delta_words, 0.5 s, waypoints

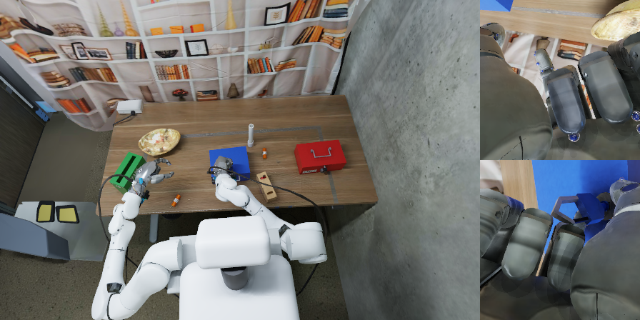R -63 1228 606, 59 69 42, 52 7 -85, 33, tips -56 -139 236, -54 -180 235, -27 -142 136, -6 -143 132, 16 -145 129. L -346 1145 569, 65 69 33, -42 -4 91, 37, tips -50 146 227, -49 193 228, -21 153 127, 0 156 123, 20 157 118. Camera 1345, -1 88 47, 100 1 0

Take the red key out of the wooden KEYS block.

R left 19 up 59 near 13 tipaway 1 ccw 1 tipleft 1 open 3 L right 41 up 5 near 11 tipnear 5 cw 1 tipright 3 open 3i500500500
